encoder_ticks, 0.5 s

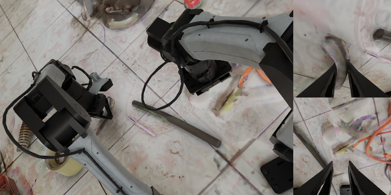R joints 24 70 53 -59 7 25, 230 -86 123, 28 -2 -96, -4 -100 1, 37. L joints 12 129 105 -68 0 53, 416 256 40, -4 0 -100, -65 -76 3, 30. Camera -215 -79 702, 66 20 -73, -30 -82 -49
2320,2846,2653,1381,2131,2337,37,2186,3517,3239,1278,2045,2653,30

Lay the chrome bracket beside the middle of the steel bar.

2320,2846,2653,1381,2131,2337,36,1950,3308,3002,1321,2054,1896,13
